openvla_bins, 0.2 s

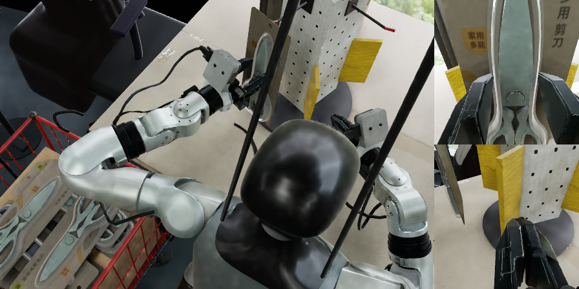R 227 -47 846, -41 -67 61, 91 -35 23, 0. L 74 -141 820, 76 -54 35, 64 67 -37, 37. Camera 870, 0 -52 -86

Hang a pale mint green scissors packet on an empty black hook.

128 128 128 128 128 128 0 130 126 130 128 128 128 0
